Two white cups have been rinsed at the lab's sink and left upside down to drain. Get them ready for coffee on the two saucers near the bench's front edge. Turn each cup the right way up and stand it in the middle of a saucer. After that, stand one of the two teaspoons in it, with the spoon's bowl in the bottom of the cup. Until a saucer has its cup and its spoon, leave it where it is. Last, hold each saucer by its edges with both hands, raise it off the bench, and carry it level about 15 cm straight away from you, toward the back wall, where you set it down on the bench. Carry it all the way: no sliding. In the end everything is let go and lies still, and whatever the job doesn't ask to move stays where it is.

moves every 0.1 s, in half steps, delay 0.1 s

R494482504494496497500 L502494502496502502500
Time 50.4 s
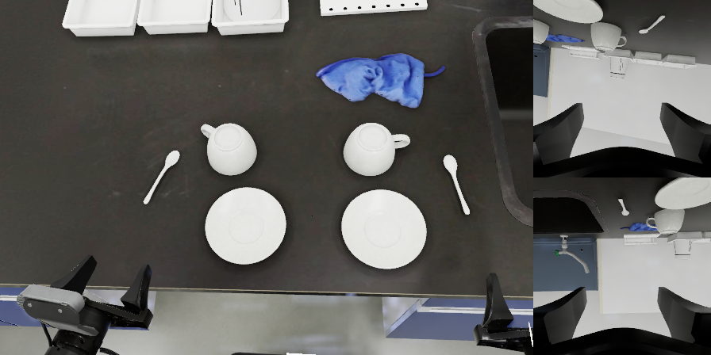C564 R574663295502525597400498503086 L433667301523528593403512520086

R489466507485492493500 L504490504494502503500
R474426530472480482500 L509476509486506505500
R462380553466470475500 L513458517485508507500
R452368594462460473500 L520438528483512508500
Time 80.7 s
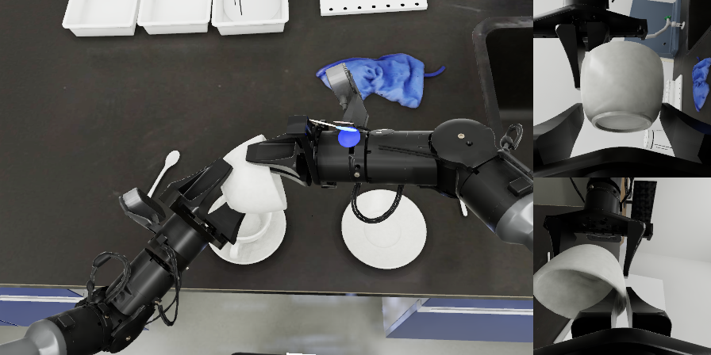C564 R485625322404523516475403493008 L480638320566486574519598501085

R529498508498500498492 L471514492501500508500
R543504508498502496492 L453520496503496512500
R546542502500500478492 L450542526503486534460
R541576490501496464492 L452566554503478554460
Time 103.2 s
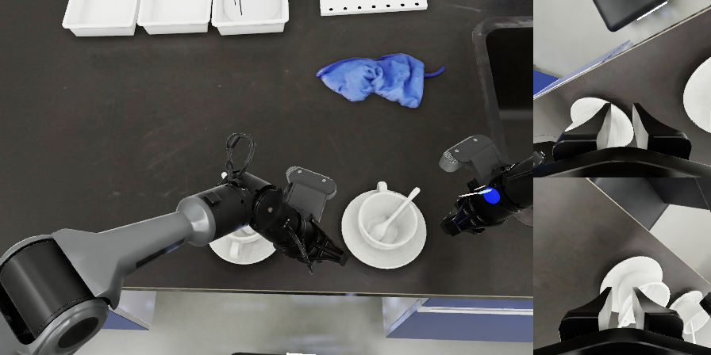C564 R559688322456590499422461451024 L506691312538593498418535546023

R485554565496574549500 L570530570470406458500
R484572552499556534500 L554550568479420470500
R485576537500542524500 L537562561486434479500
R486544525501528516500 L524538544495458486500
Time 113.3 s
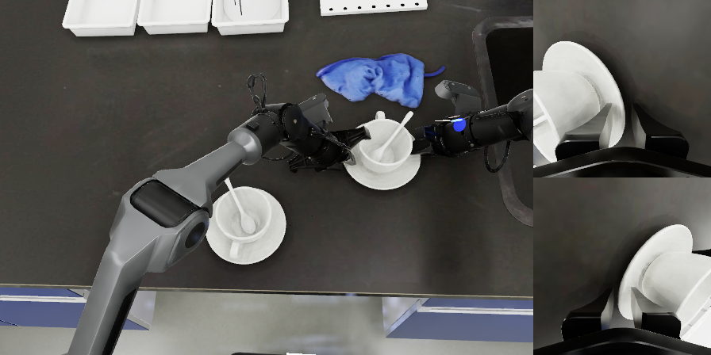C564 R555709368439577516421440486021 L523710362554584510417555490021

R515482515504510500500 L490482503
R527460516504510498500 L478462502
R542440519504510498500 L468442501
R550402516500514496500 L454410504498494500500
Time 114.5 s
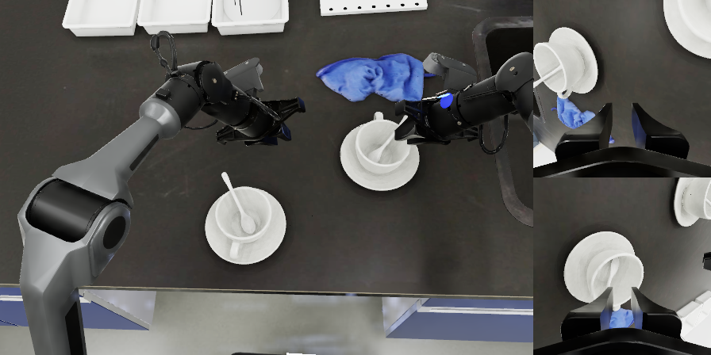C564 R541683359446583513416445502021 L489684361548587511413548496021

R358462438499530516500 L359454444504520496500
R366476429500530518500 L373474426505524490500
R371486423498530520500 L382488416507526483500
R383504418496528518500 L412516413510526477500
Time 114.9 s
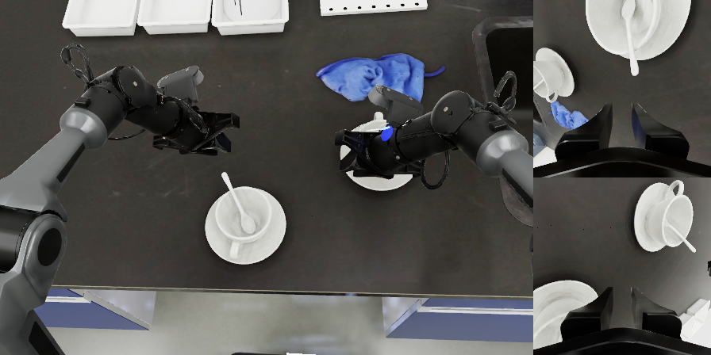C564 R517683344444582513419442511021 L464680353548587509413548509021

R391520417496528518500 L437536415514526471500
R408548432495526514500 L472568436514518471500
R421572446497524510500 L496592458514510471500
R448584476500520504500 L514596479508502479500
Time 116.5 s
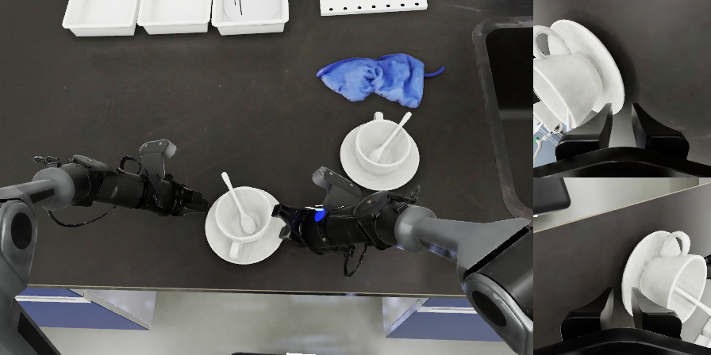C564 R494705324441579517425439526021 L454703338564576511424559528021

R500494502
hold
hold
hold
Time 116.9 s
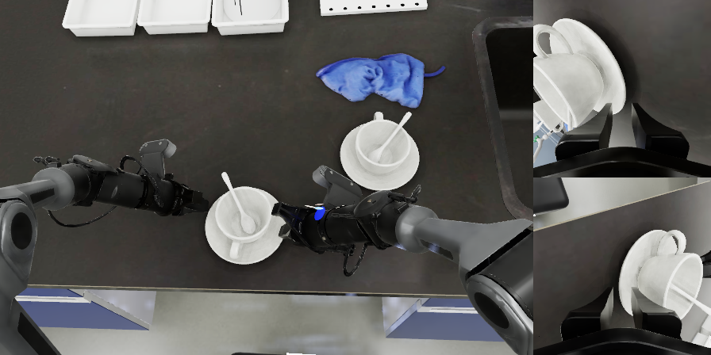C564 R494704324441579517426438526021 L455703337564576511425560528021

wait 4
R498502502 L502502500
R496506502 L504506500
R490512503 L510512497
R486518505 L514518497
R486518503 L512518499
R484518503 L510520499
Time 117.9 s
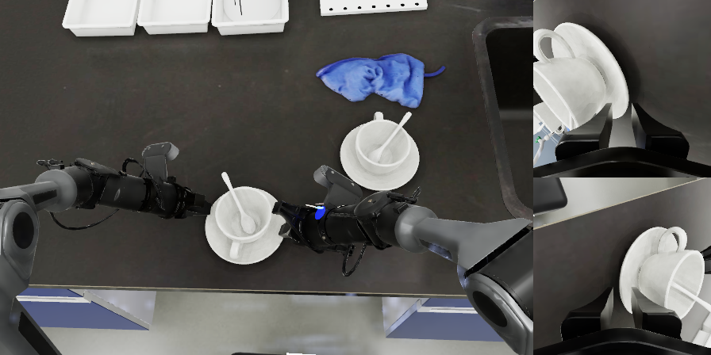C564 R494705325441578518427438528021 L456704337565575510425560528021

R482518504 L508520501
R480518504 L510522499
R482516502 L508518499
R482516502 L508518499
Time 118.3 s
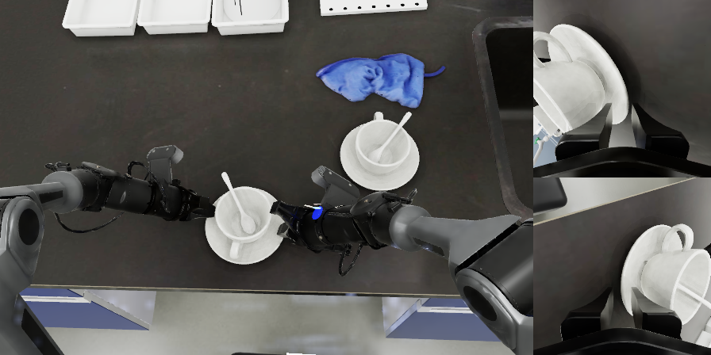C564 R493707326441579518427438529021 L457706336565575510425560528021

R482516502 L508518499
R484512501 L506516499
R486508499 L504512500
R488506499 L502508500
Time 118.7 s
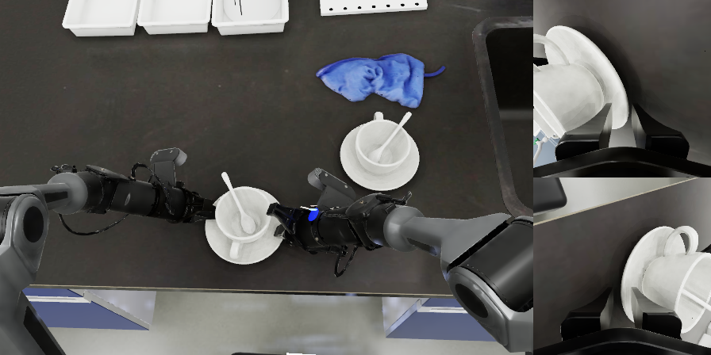C564 R491709326441579518426439529021 L458708336565575511425560528021

R490504499 L500506500
R490504499 L500508500
R490506499 L500508500
R492504499502496500485 L500506498500502500485
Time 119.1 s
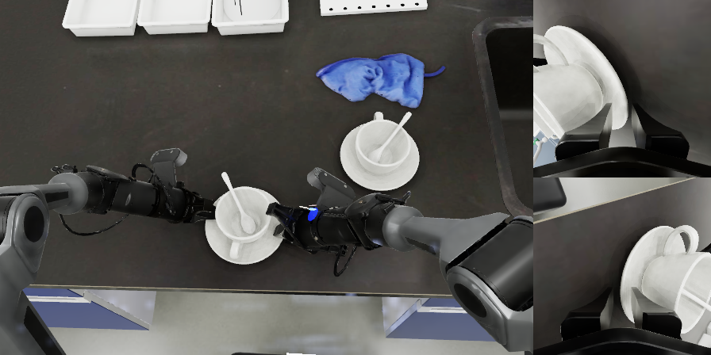C564 R491709326441579518426438528021 L458708336565576511425560528021

R494502499500496500485 L500502500500502500485
R496500498500498500493 L500500500500500500494
R500504496
R500504496
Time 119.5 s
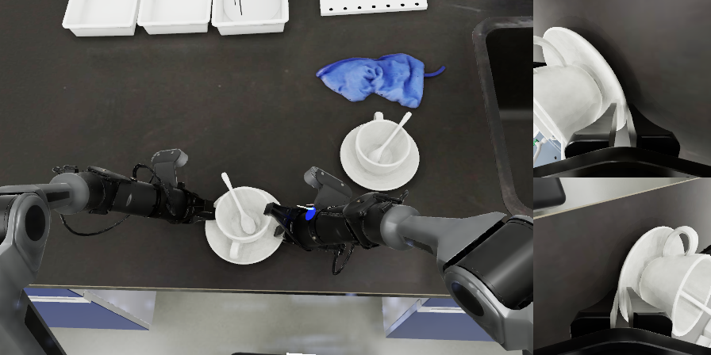C564 R490709327441578518426438526010 L459709336565576510425560528011

R500502498
R500502498
hold
hold
hold
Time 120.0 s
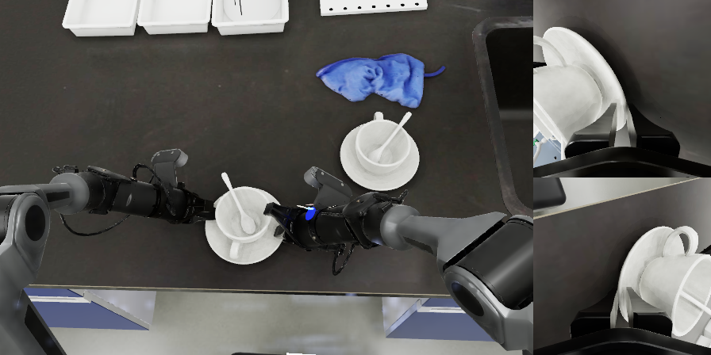C564 R490709327441579518426438526010 L459709336565576510425560528011

R498488502500500502500 L500492504
R494476504502500504500 L503482506502500500490
R495464506 L503472508
R495454506 L501460508
R495440516 L504446520506502497490
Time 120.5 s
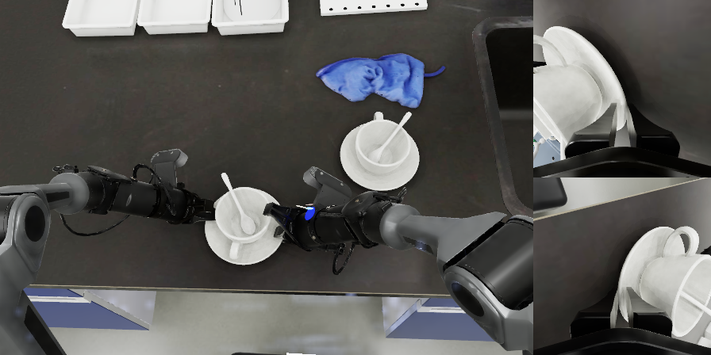C564 R490709326441579517425439526010 L458708335564576510424560526011

R494428529506502505500 L505434534508502497490
R496426550506502505500 L507432556510502497490
R498428566507502507500 L508434572510502497490
R499434582509502507500 L509442588512500497490
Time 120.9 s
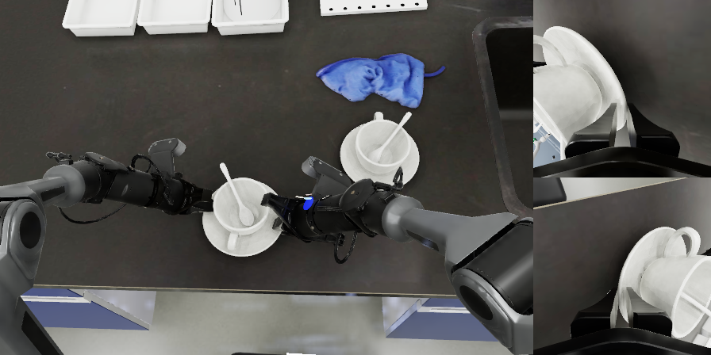C564 R490703331442579518425439526010 L458702341564577510424560527011

R500444590507502507500 L510452595510500497490
R498458566504502506500 L510466571508500497490
R498458568504502506500 L510468571508500497490
R498456576506504505500 L509464582510500497490
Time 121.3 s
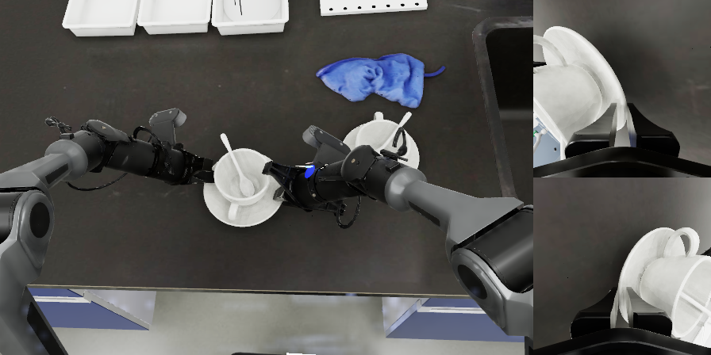C564 R490700342441579518425438525010 L459699351564576511424559528011

R498456568509504507500 L510464573510500497490
R498452574509504507500 L511460579512500497490
R499450584509504507500 L511456587512498497490
R498450570511504507500 L510456573512498497490
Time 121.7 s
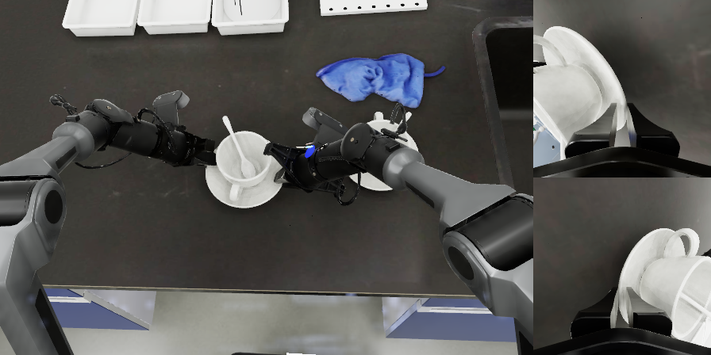C564 R491700351441579517425438524010 L459699361564576510425559528011

R500452568511506507500 L510460571514498497490
R500458570511506507500 L510464575514498497490
R500468568511506507500 L510474571514498497490
R499474560513506507500 L509480563514498497490
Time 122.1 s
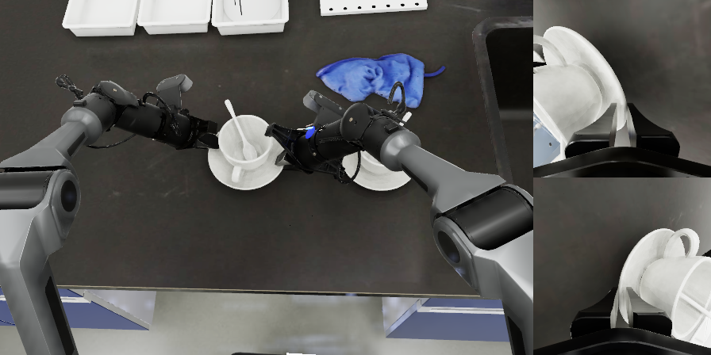C564 R491701360441579517425439525010 L460700370564576510425560528011

R498480544513506507500 L508484547514496499490
R495480537513506507500 L505486540516496499490
R495476533513506509500 L505480536516496499490
R495470535515506509500 L505474536518496496490
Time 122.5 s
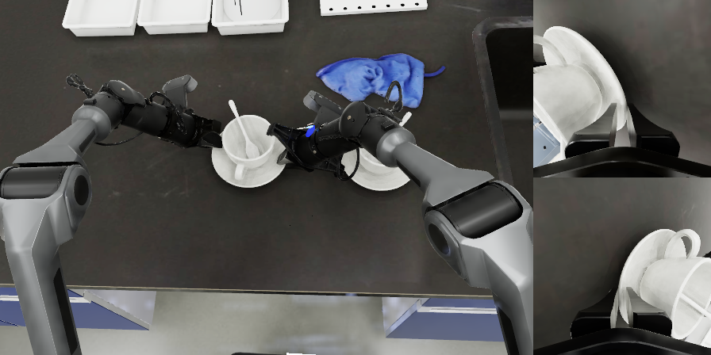C564 R492707362442580515424440525009 L460706372564577508425560527011

R497470530513508509500 L505474534516496497490
R498470528511508507500 L505472532516496497490
R498474526509508507500 L504478528512496497490
R498478524509510507500 L504482524510496497490
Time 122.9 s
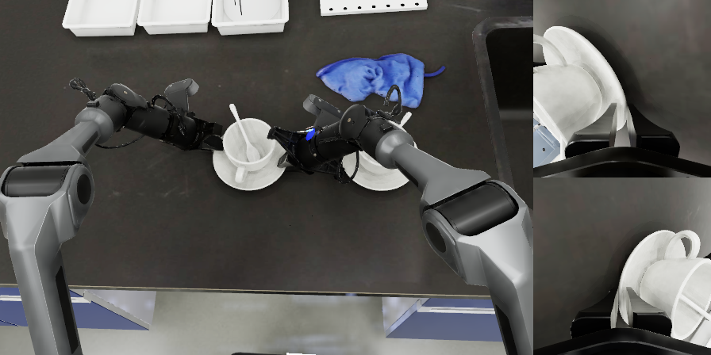C564 R492709362441580514424440524009 L460708372564576508425560528011

R500484522506510505500 L506486522510496497490
R500488520506510505500 L506490518508496497490
R502492518504510504500 L505494516506496499490
R501498516504510504500 L505498514504496500490
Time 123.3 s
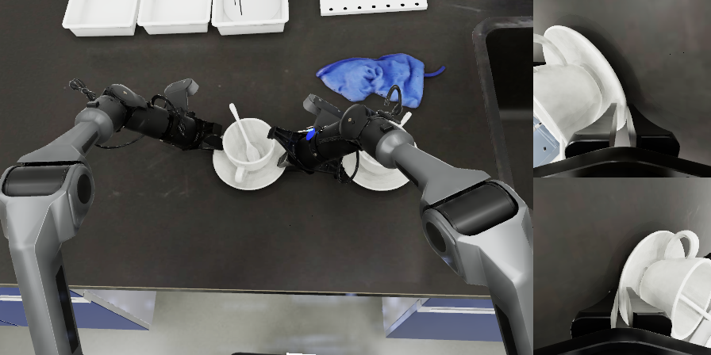C564 R492709362441579514424439524009 L460709373565576508426560528010

R501498516504510504500 L505498514504496500490
R501498516504510504500 L505498514504496500490
R501496516504510504500 L505498514504496500490
R501496516504510504500 L505498514504496500490
R501496516504510504500 L505498512504496500490
R501498516504510504500 L505498512504494500490
R501496516504510504500 L505498512504496500490
R501496516504510504500 L505498512504496500490
R501496516504510504500 L505498512504496500490
R501496516504510504513 L505498512504496500514
R501496516504510504513 L505498512504496500512
R501496516504508504509 L505498512504496500509
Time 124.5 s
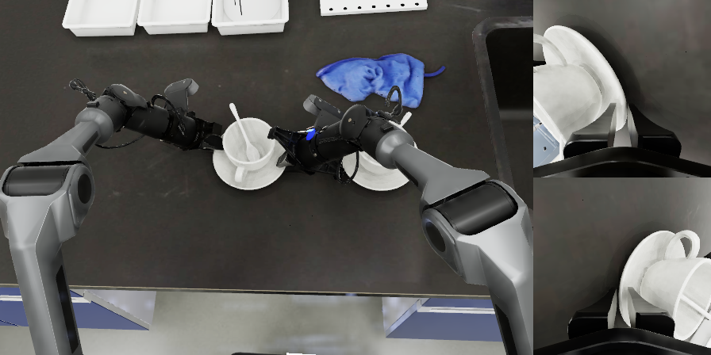C564 R491710362440579515425439526020 L461709373565576507426561528020

R500500500500500500500 L500500500500500500500
R500500500500500500500 L500500500
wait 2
R502496498 L498496502
R504494498 L498494502
R514480495 L492484505
R523468492 L487476507
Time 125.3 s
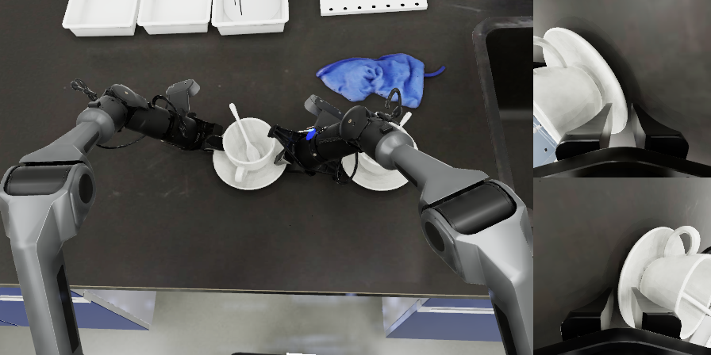C564 R491710363440578516426438527021 L461709373565576507426561529020

R537442485502498498500 L475460508
R545416486506496497500 L465446511
R562384479515490489500 L456428502503490510500
R574364470523486482500 L453412492506486520500
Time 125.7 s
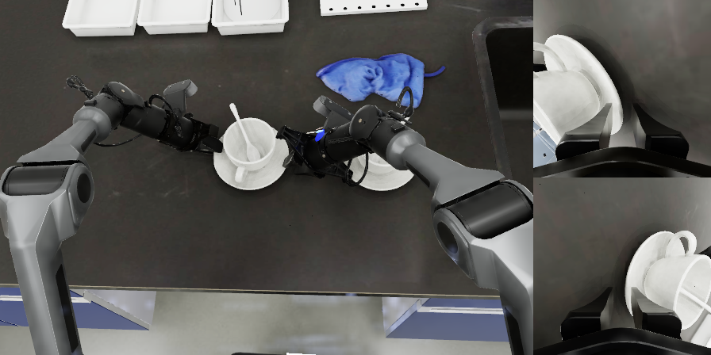C564 R497705360442580515425440528021 L458709371564577504426560528021

R596366454534484471500 L449400462511480535500
R615378440539482463500 L445400440516474547500
R630400429542480456500 L443406423524472550500
R638416428548480452500 L441412419532472549500
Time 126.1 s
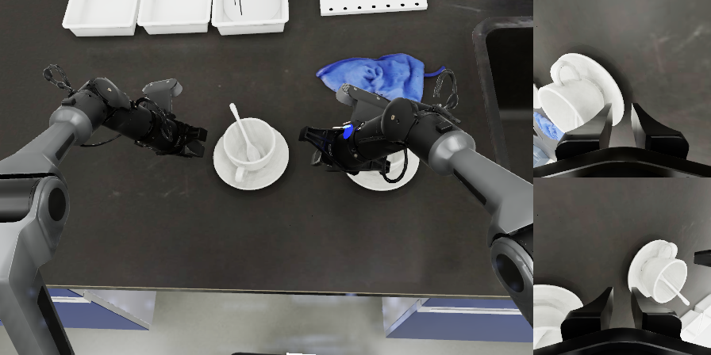C564 R511686350453586520414450512021 L450697361547588508414544524021

R640436422552478451500 L439420417540474545500
R640450418552476449500 L437426419546476540500
R633474414552470451500 L439434419553482534500
R627494413552468451500 L443442419559486529500
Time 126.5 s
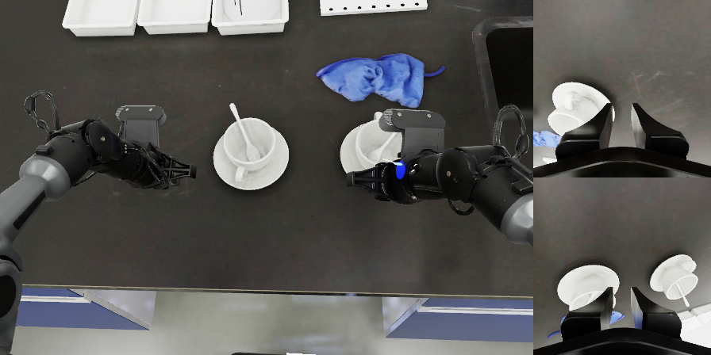C564 R533675332470589535405472491021 L443686342523594524404519520021

R600518427547468458500 L456454433558492521500
R575532441539468463500 L468462449555496515500
R542522478526478476500 L481470486543498508500
R521508506517486485500 L491474515530498503500
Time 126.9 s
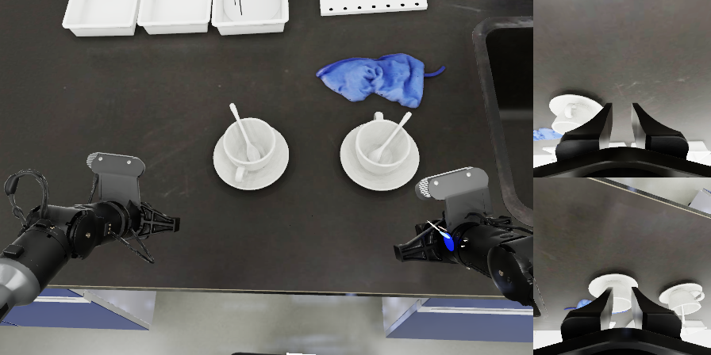C564 R548678316480585548404494472021 L436681324511589545402502519021

R508496523513494493500 L499476534522500500500
R504496526511496493500 L501478536520500498500
R504498524509496493500 L501480536518500498500
R504498522508496495500 L501480536518500498500
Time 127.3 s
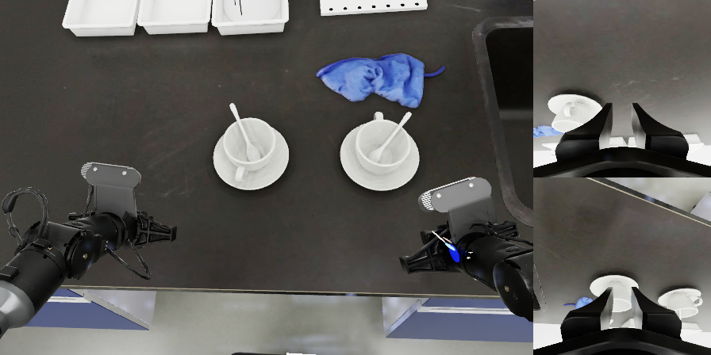C564 R549678315481584551405498469021 L435680323510587548402501518021

R502500518506498497500 L501482532516500499500
R501502512 L500486526512500499500
R501502508 L500490518508500499500
R500502504 L499494512
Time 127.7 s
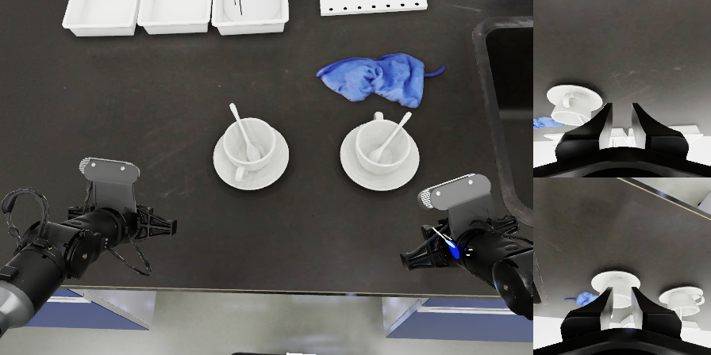C564 R550678317482583553405500468021 L435679326511584553402501519021

L499498508
L501498506
hold
hold
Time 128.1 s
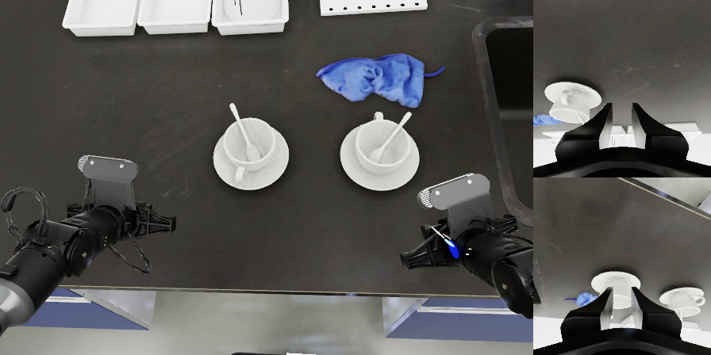C564 R550679317482583553405500468021 L435678327510583554402500518021

hold
hold
hold
hold
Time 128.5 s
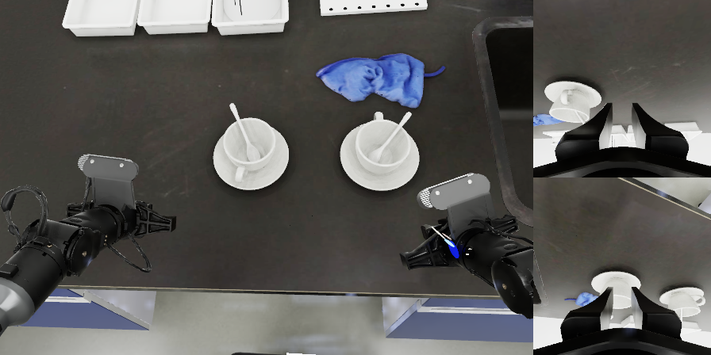C564 R550679317482583553405500468021 L435678327510583554402500518021

hold
hold
hold
hold
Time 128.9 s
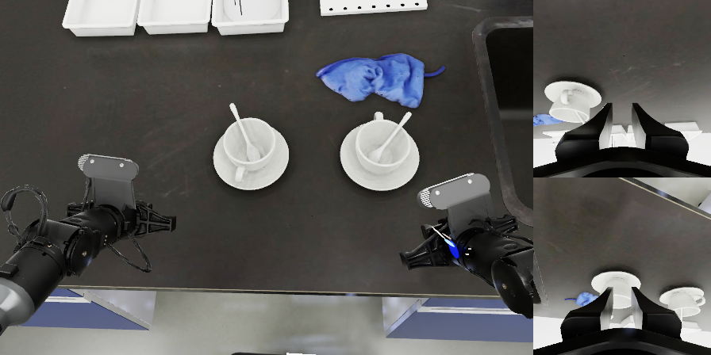C564 R550679317482583553405500468021 L435678327510583554402500518021

hold
hold
hold
hold
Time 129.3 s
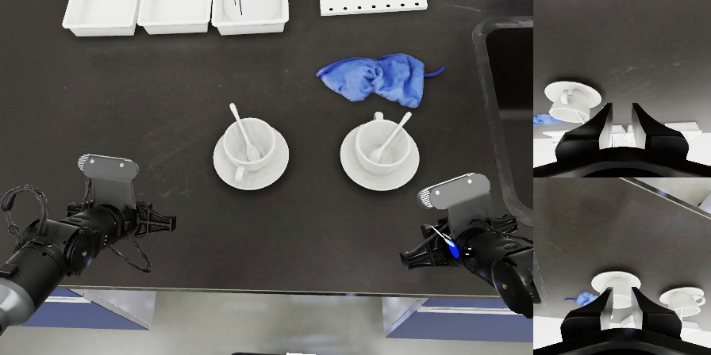C564 R550679317482583553405500468021 L435678327510583554402500518021

done
